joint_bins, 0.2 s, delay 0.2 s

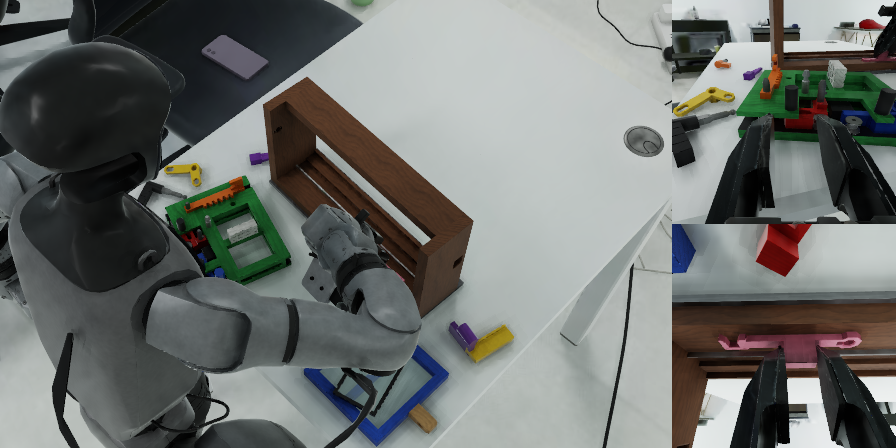R joints -62 -45 76 -7 -61 -6 64, 313 -94 39, 50 -5 -87, 9 100 0, 19. L joints 14 43 -57 36 15 -82 66, 115 156 37, 97 -24 2, -24 -97 0, 28. Camera -168 -475 1054, 40 38 -84, 69 -72 0

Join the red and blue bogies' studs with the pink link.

126 116 120 99 138 131 149 0 128 128 128 128 128 128 128 91
